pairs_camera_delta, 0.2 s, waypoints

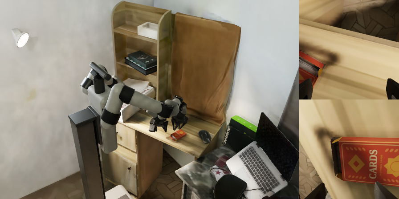R 187 197 1941, -21 87 44, 80 -11 60, 45. L 78 211 1943, 27 81 52, -87 -2 49, 70. Camera 1335, 0 -83 -56

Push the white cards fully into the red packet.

R: position x=+7 y=-9 z=-23 rotation rx=+2.7 ry=+1.7 rz=-4.7 grip=+35 | L: position x=-8 y=-7 z=+2 rotation rx=+1.0 ry=+1.4 rz=+3.4 grip=+10
